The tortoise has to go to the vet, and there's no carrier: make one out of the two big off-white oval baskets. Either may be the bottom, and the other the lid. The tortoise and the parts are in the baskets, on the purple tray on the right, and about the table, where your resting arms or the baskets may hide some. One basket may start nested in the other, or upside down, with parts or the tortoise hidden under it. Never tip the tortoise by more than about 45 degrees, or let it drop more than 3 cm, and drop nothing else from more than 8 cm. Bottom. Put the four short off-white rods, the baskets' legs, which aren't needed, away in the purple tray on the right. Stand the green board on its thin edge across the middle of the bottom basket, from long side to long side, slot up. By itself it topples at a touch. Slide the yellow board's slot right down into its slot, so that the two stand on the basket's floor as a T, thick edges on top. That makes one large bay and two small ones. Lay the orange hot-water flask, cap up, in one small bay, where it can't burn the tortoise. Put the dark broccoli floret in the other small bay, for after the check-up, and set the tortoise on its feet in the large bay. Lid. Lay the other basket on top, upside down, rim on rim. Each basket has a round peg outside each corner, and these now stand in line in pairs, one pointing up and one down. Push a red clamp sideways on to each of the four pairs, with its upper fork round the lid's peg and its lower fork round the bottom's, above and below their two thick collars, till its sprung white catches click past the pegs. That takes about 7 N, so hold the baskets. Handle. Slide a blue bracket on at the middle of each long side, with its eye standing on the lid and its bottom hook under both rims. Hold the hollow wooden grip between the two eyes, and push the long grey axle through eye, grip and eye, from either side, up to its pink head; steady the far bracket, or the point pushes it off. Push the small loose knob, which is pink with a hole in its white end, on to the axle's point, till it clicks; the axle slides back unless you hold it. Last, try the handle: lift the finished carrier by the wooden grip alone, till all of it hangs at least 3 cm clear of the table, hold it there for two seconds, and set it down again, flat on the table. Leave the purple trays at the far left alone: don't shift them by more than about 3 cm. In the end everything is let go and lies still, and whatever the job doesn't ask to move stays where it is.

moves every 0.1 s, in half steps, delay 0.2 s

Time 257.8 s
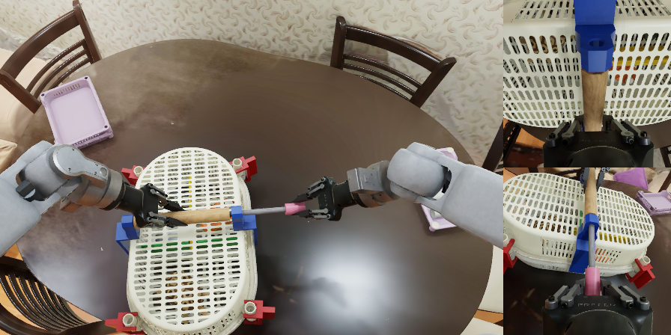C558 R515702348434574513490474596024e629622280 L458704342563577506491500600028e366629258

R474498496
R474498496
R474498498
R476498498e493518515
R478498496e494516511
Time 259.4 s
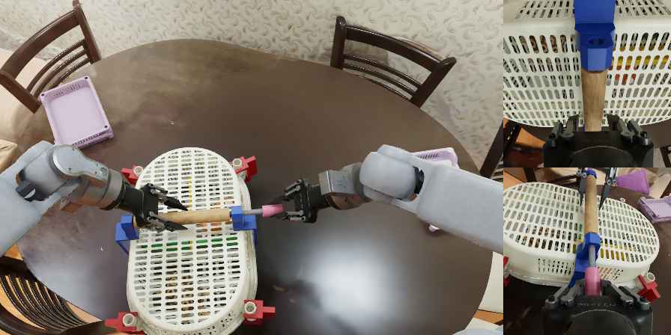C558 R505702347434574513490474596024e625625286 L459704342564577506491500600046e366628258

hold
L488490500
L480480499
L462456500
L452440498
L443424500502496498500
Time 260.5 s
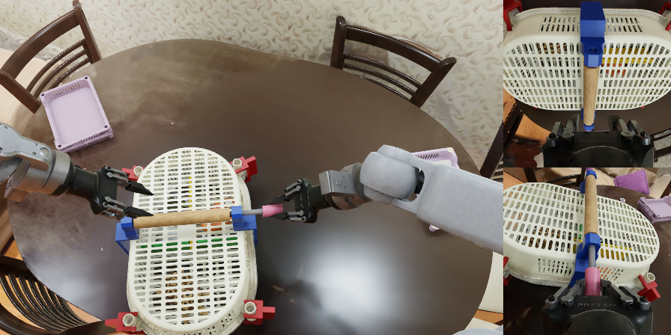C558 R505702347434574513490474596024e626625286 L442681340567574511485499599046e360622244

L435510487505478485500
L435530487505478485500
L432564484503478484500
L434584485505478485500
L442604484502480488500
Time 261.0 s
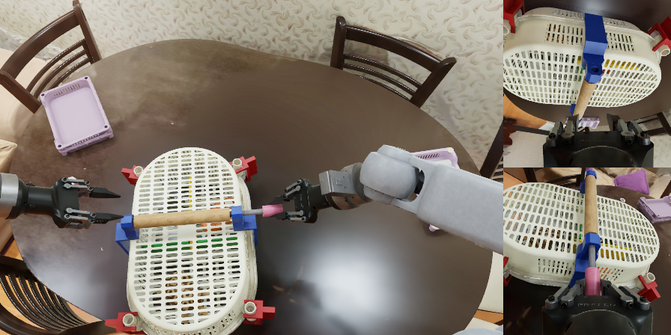C558 R505702347434574513490474596024e626625286 L426683338573562528467497594046e356624228

L451604488502484490500
L467588490499488492500
L471574493499490496500
L480548497500494498500
L489534496e502518498
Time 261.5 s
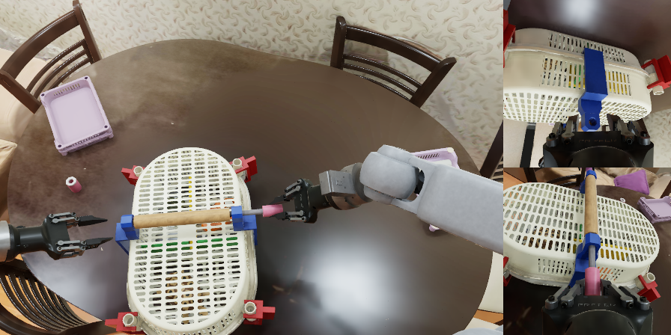C558 R505702347434574513490474596024e626625286 L416705335574555539455498589046e356629220

L494516499e502514498
L498504502
hold
hold
hold
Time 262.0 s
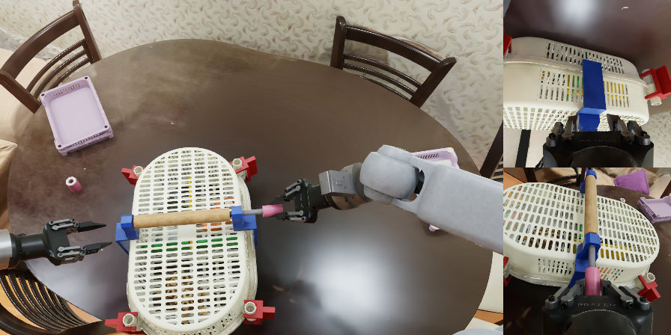C558 R505702347434574513490474596024e626625286 L415709335574554539454498589046e356632220

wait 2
L510502500500498498461
L520502501500498498461
L533500499500500500473
L540500501500502500492
L538498500
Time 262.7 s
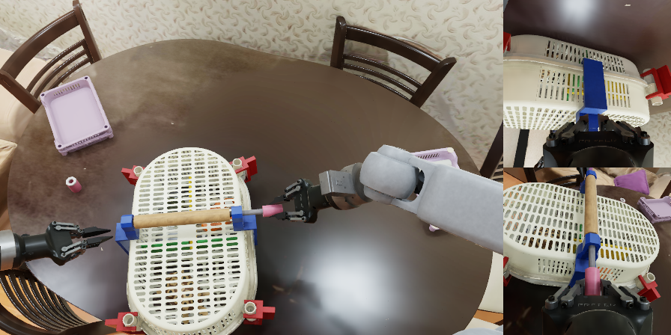C558 R505702347434574513490474596024e626625286 L417709336573554540453498588007e356632220

L528500501
L516500499
L514500498
R494500501 L508502499
R490500500 L504502499
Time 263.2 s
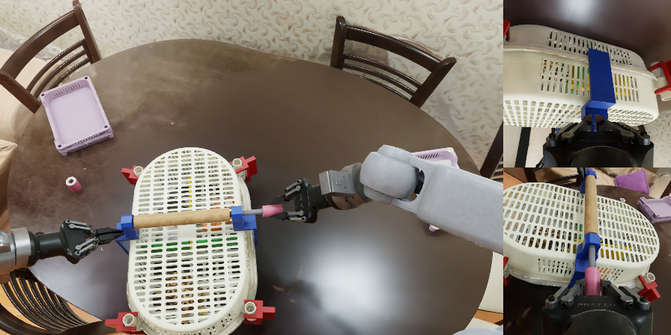C558 R505702347434574513490474596024e625625287 L424709336574554540454498589005e356632221

R482500499
R476500498
R474500498
R474500496
R476500496
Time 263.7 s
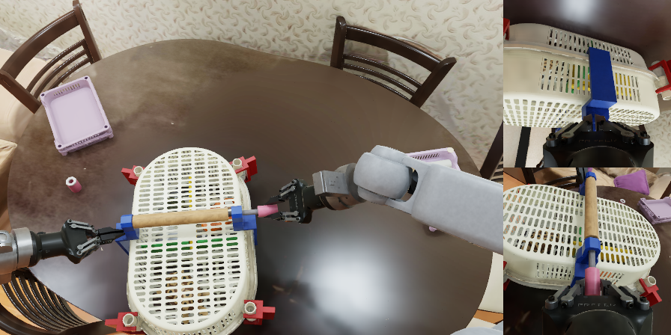C558 R501702347434574513490474596024e624626289 L424709336574554540454498589005e356632221

R474500496
R474500498
R474500498
R480500499
R484500497
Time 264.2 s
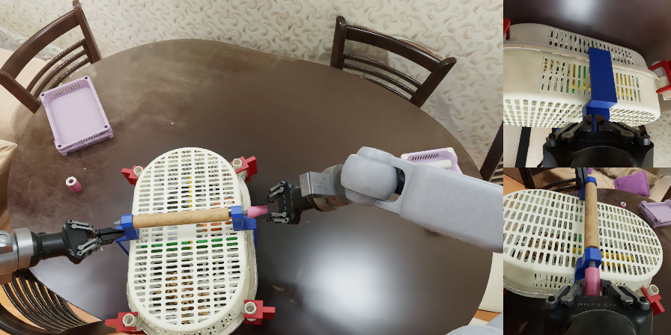C558 R496702346434574513490474596024e622628293 L424709336574554540454498589005e356632221

R490500498
R494500499
hold
hold
L486500500500498500540
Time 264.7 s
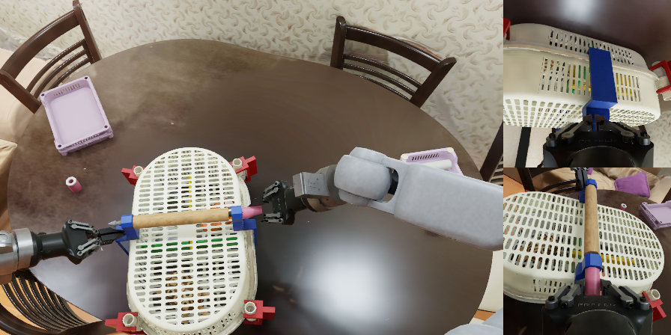C558 R493702346433574513490474596024e621629295 L424709336574554540454498589005e356632221

L472502497500498500540
L449494491500500500531
L433486487500500500512
L427478500502492500500
L431474511502484500500
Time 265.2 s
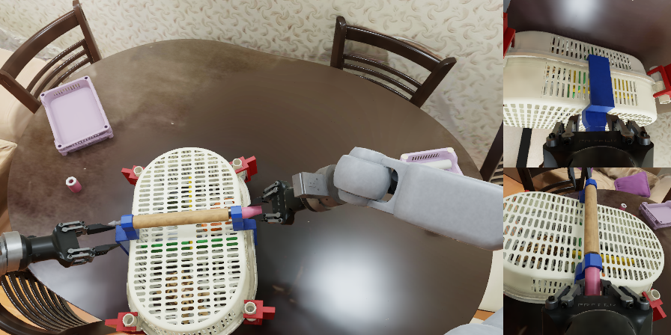C558 R493702346434574513490474596024e621629295 L416709333574554539454499589046e356631219

L442482533504472499500
L448492556506460499500
L452510569505448497500
L446520580507440497500
L444532580507438497500
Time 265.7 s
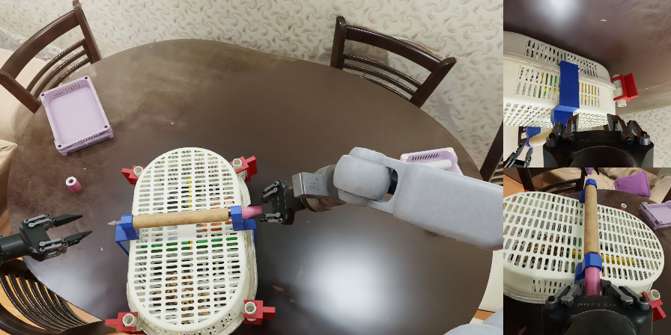C558 R493702346434574513490474596024e621629295 L399706344558552563428497569046e356630214

L446538580507438497500
L450548581507438497500
L449554583507438497500e517570556
L449560585507438495500e527588569
L439564585507436495500
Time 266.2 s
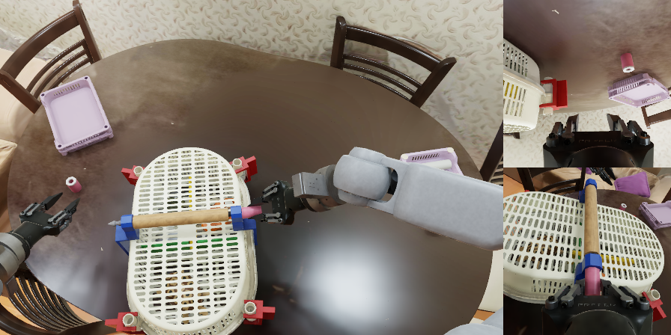C558 R493702346434574513490474596024e621629295 L382717366512546588401495516046e358639221

L442568577507444497500
L445568570506450499500
L448560552504458499500
L459550540502468498500
L465532526502478500500
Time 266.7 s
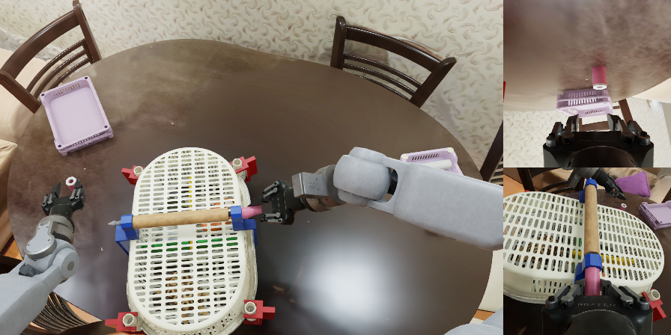C558 R493702346434574513490474596024e621629295 L370734385470542586405499468046e369659240

L477518516502486500500
L485508508500492500500
L493502503
L496498501
L497496504
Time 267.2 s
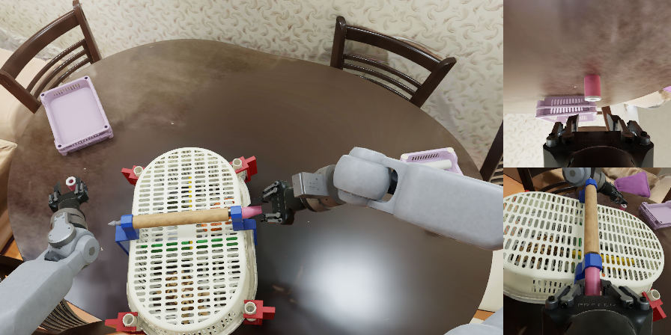C558 R493702346434574513490474596024e621629295 L366740388461541582409499458046e376665248

L497496504
L497496504
L497496504
L497496504
L500496502
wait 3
L499512506
L496526510
L494546513
